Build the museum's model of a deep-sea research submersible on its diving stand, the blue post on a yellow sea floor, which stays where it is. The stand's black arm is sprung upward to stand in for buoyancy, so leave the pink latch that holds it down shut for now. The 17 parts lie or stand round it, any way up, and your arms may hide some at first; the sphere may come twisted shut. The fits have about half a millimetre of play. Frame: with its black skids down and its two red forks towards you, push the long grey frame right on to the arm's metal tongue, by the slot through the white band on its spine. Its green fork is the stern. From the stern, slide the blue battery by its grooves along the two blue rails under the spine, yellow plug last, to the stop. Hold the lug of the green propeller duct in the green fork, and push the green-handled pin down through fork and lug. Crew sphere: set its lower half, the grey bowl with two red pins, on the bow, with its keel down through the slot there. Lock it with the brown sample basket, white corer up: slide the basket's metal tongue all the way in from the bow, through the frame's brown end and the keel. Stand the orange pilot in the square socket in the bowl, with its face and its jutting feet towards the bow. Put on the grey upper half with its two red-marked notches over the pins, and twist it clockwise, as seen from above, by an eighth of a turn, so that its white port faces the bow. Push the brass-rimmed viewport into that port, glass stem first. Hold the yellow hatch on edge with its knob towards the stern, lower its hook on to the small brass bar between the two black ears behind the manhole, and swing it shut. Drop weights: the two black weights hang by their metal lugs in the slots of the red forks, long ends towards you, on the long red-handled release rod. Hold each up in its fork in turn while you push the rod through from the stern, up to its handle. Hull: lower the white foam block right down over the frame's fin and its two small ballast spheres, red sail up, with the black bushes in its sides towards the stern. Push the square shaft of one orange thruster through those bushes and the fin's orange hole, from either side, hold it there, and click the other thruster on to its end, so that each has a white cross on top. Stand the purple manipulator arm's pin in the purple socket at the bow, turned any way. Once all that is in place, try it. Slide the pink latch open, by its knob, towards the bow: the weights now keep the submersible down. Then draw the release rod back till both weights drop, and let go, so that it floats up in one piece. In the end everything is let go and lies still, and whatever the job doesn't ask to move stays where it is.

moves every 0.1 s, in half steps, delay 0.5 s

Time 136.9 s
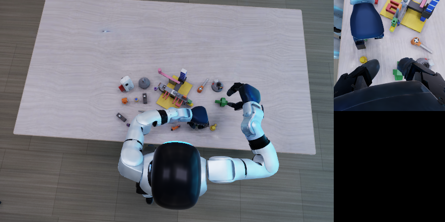C577 R566700312449586502506501600028e586677246 L538740288498596474600500493011e478690283

L500500500500500500507
L500500500500500500506
L500500498500500500505
L500500498500500500505
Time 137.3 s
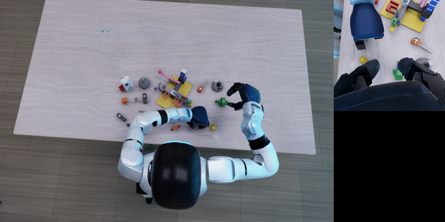C577 R566700312449586502506501600028e586677246 L538740288498596474600500493022e478690283

L500484502500500500505
L498468508
L489444515494498498500
L479430523490494497500
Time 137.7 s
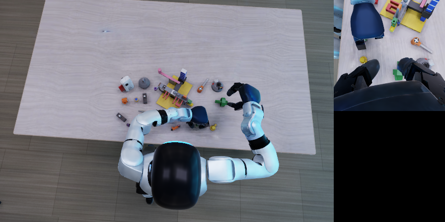C577 R566700312449586502506501600028e586677246 L538740288498596474600501493024e478690283

L485444515490496497500
R489516491500490500500 L483446513484492495500
R479530483500480500500 L473440520478488493500
R475534481502478500500 L469438524477486491500
